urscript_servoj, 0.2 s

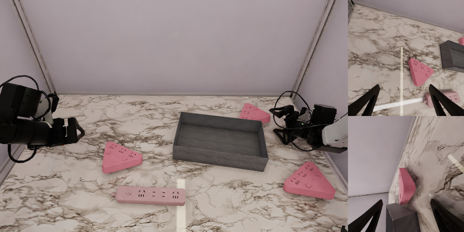R joints -11 122 56 39 -37 60, 512 -402 53, 82 45 -35, -19 -36 -91, 94. L joints -19 64 48 -31 0 -22, 304 301 165, 66 -22 -72, -3 -96 26, 94. Camera -168 -8 632, 77 0 -64, 1 -100 1
servoj([-0.1891, 2.1226, 0.9860, 0.6776, -0.6516, 1.0525]) # right
rq_move(0) # right
servoj([-0.3354, 1.1154, 0.8330, -0.5350, -0.0038, -0.3897]) # left
rq_move(0) # left

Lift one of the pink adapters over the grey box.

servoj([-0.1740, 2.1659, 1.0238, 0.7104, -0.6471, 1.0657]) # right
